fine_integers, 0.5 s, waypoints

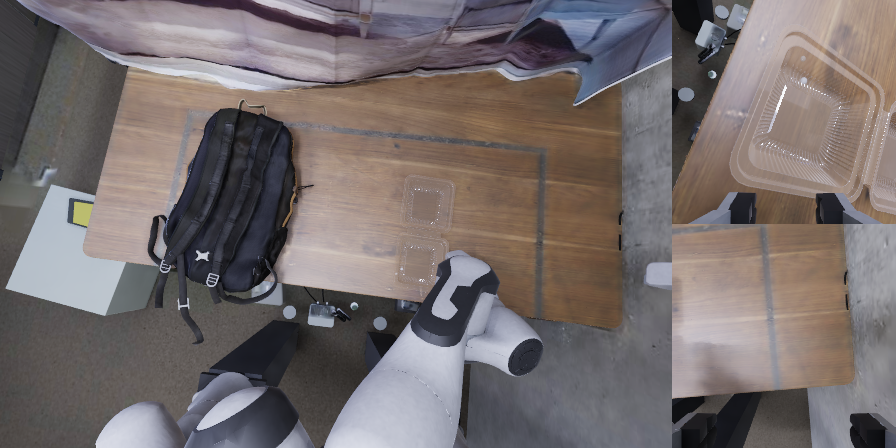R 401 -559 339, 0 0 -100, -10 -100 0, 78. L 362 -260 91, 37 13 -92, 87 30 39, 33. Camera 356 18 883, 15 2 -99, 12 -99 0
40138,-55917,33884,31367,-1541,-13,7762,36246,-25958,9067,16641,23431,4829,3332

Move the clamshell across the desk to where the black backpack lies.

40144,-55911,33885,31369,-1528,-5,7762,32134,-19441,8068,20366,19484,3991,3356
